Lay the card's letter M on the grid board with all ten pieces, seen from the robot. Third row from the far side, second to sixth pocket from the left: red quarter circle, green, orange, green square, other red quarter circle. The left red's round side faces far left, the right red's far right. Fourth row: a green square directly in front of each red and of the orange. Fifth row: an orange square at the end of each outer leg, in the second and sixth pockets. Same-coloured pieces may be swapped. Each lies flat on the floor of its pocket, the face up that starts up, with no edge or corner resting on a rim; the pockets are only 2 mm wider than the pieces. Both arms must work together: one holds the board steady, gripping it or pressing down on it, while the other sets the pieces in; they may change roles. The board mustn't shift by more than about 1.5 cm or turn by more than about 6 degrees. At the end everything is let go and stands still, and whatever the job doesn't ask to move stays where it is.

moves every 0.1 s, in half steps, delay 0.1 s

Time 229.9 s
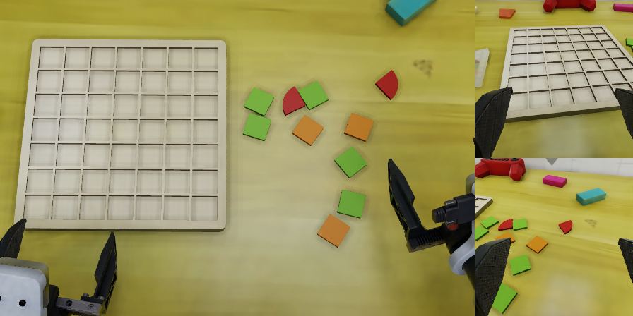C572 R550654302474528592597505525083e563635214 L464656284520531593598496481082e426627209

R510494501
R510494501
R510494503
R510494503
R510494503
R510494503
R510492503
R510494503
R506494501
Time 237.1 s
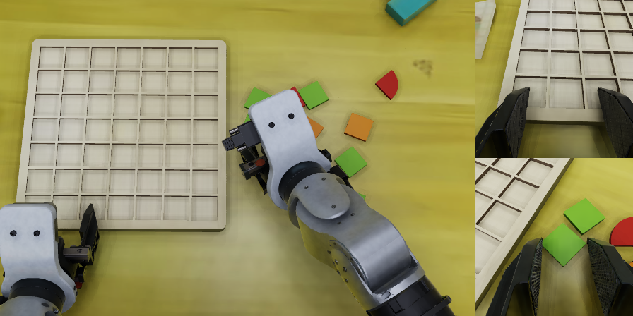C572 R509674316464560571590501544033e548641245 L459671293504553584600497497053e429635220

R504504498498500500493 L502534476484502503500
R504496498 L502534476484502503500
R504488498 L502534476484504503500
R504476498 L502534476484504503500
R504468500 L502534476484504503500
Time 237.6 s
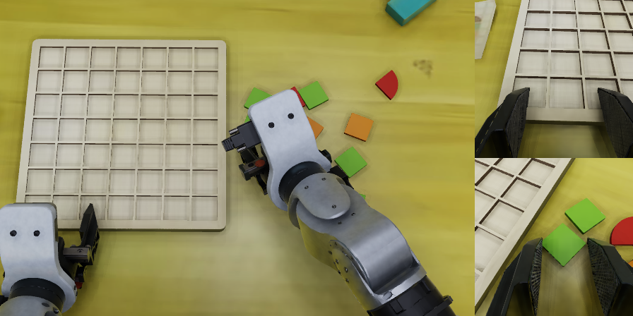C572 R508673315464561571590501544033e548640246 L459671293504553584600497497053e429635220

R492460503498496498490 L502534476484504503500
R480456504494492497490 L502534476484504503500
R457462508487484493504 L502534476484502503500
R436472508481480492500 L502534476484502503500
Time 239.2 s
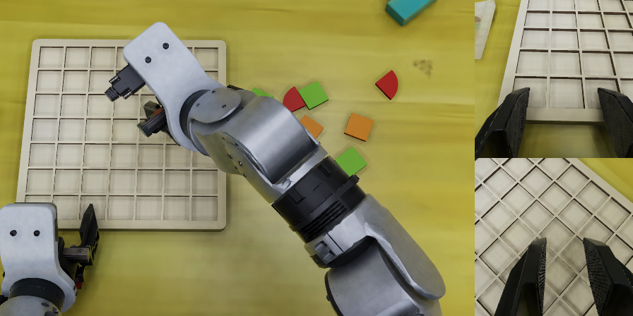C572 R482665320456577546574501568027e529624267 L459671293504554584600498497053e429635220

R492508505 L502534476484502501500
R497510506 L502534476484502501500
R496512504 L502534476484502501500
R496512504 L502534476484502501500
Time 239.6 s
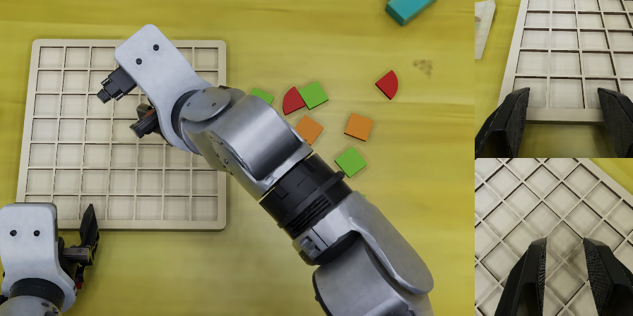C572 R481667321456578545573502568027e528624267 L459671293504554584600498497053e429635220

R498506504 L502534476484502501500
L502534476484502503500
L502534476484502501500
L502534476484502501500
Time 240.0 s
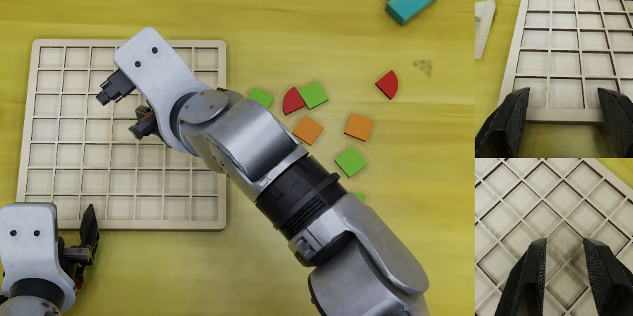C572 R481668321456578545573502568027e527624267 L459671293504554584600498497053e429635220

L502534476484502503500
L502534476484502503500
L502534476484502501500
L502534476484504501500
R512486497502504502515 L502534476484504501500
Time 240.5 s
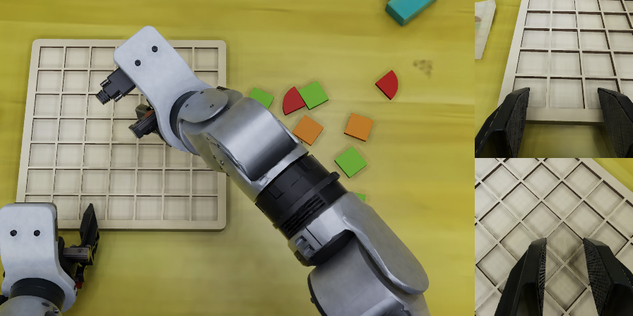C572 R481668321456578545573501568027e528624267 L459671293504554584600498497053e429635221

R524470496504508504515 L502534476484504503500
R549468490509516509509 L502534476484502501500
R567474486511520513500 L502534476484502501500
R555480489511516511500 L502534476484502501500
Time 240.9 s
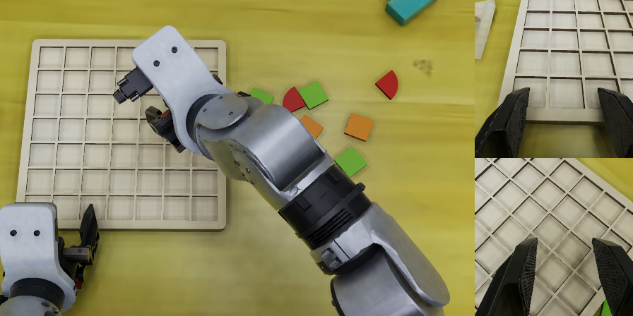C572 R489666319458575552579501562041e534628264 L459671293504554584600498497053e429635221

R554480493515516511500 L502534476484502501500
R557492491515518511500 L502534476484502501500
R554498493511518509500 L502534476484502501500
R540496496513514509500 L502534476484502501500
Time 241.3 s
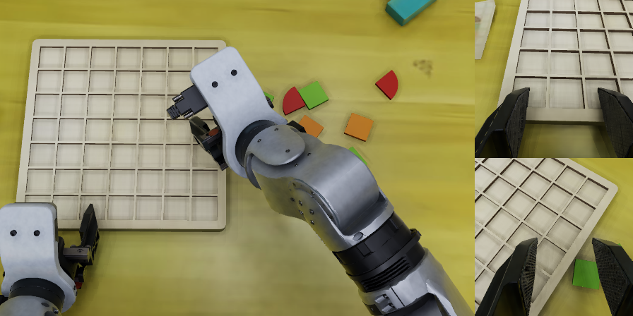C572 R499665317461569561584501553041e542635256 L459671293504554584600498497053e429635221

R536500497511512509500 L502534476484502501500
R542506496511512507500 L502534476484502501500
R526498500508508503500 L502534476484502501500
R520502500506508503500 L502534476484502501500
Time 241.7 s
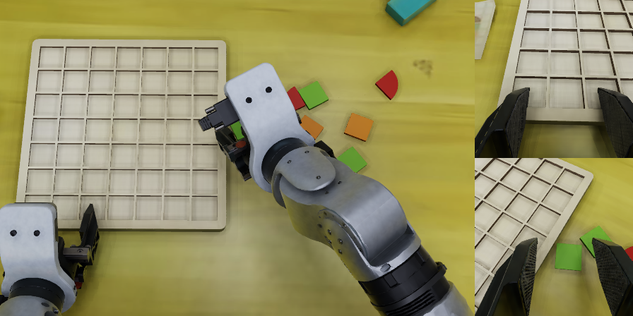C572 R504666317462564567587502549041e546638251 L459671293504554584600498497053e429635221

R520508498504508502500 L502534476484502501500
R524512498504508502500 L502534476484502501500
R522508500506506501500 L502534476484502503500
R516508499504504502500 L502534476484502501500
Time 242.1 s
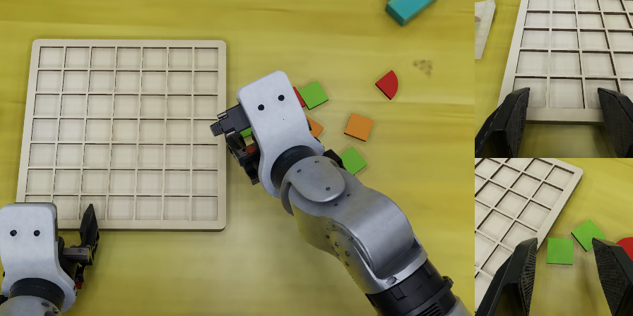C572 R507668317463562570589502545041e547639249 L459671293504554584600498497053e429635221

R512510499 L502534476484502501500
R510514497 L502534476484502501500
R512520497 L502534476484502503500
R510516495 L502534476484502503500
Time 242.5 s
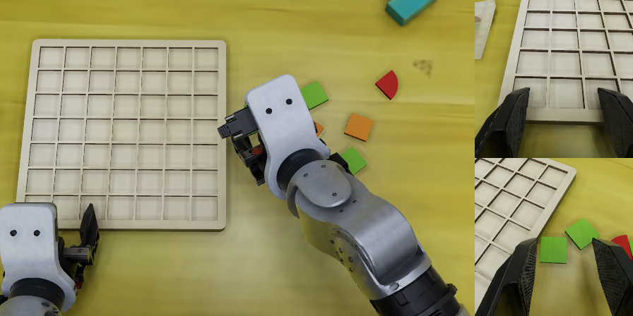C572 R507668317463560571589502545041e548639247 L459671293504554584600498497053e429635221

R508510495 L502534476484502501500
R508508495 L502534476484504501500
R508506497 L502534476484504501500
R508506497 L502534476484504503500
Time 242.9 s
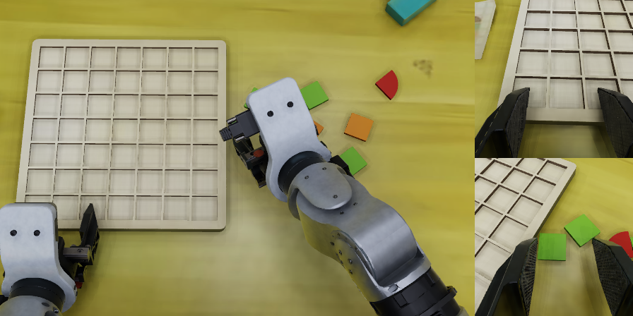C572 R508669317463560571589502545041e548640247 L459671293504554584600498497053e429635221

R508506497 L502534476484502501500
R508506497 L502534476484502501500
R508506497 L502534476484502501500
R508506497 L502534476484502501500
R506506497 L502534476484502501500
R506506497 L502534476484502501500
R506506495 L502534476484502503500
R506504495 L502534476484502501500
R506504497 L502534476484502501500
R506504495 L502534476484502501500
R506504495 L502534476484502501500
R506504497 L502534476484502503500
R506504495 L502534476484502503500
R506504495 L502534476484502501500
R506506495 L502534476484504501500
R506504495 L502534476484504503500
R506506495 L502534476484504501500
R506506495 L502534476484502501500
R506504495 L502534476484502501500
R506506497 L502534476484502501500
R506502495498494500500 L502534476484502501500
R506498495498486500500 L502534476484502501500
R504494498500474500500 L502534476484502501500
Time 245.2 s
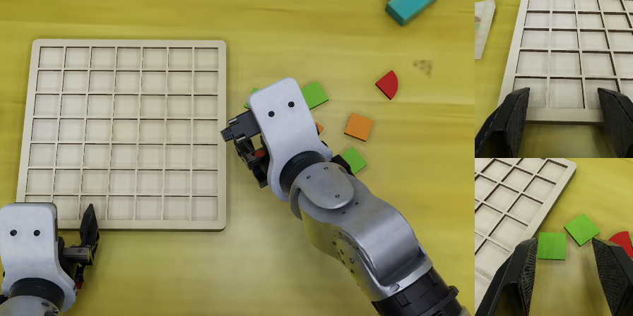C572 R508669317462560570588502547041e549639247 L459671293504554584600498497053e429635221

R500494496498466500500 L502534476484502501500
R497498494498460500500 L502534476484502503500
R495500494498458500500 L502534476484502501500
R491504495498456500500 L502534476484502501500
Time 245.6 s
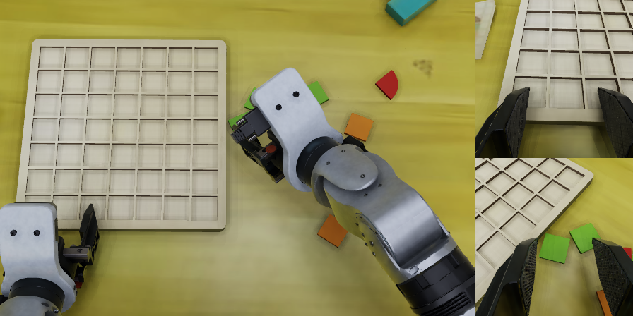C572 R507667317445560558574502568041e553634251 L459671293504554584600498497053e429635221

R493506495498458498500 L502534476484502501500
R497510494498460498500 L502534476484502501500
R502512496498462500500 L502534476484502503500
R504512498500468500500 L502534476484502501500
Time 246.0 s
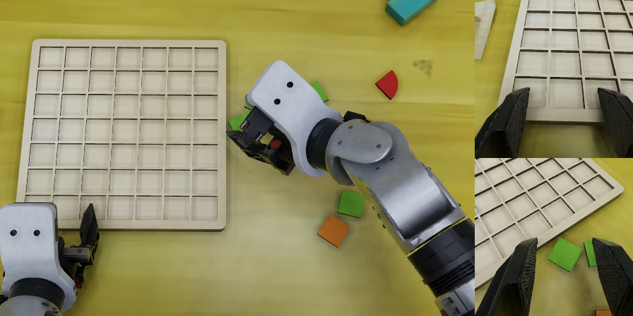C572 R504668316432560542553502585041e554630256 L459671293504554584600498497053e429635221

R506512499500472500500 L502534476484502501500
R504512498498476500500 L502534476484504501500
R504510500498480500500 L502534476484504503500
R506510499498488500500 L502534476484502503500
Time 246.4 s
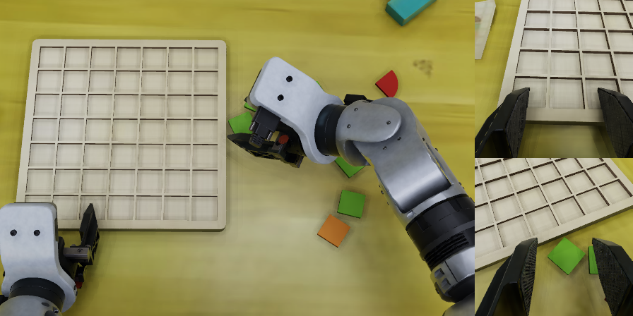C572 R504669316426560530538502592041e551628259 L459671293504554584600498497053e429635221

R506510501500492500500 L502534476484502501500
R506506501 L502534476484502501500
R506504501 L502534476484504501500
R506502501 L502534476484504503500
